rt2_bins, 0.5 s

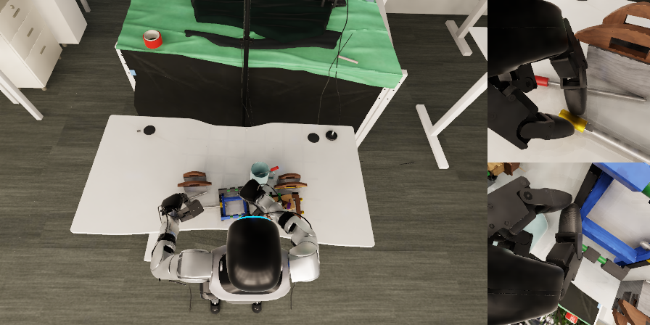R 318 -19 23, 19 -11 -98, 51 86 0, 0, tips 5 81 126, 4 88 122, -44 44 62. L 282 230 16, 4 -34 -94, -99 -11 0, 11, tips 18 -73 127, 17 -87 130, -33 -36 59. Camera -133 37 1129, 50 -3 -87, -1 -100 2

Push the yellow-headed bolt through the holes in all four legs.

0 127 128 128 130 128 128 255 128 128 128 128 128 128 128 128 128 129 118 128 128 128 128 255 128 128 128 128 128 128 128 128 128
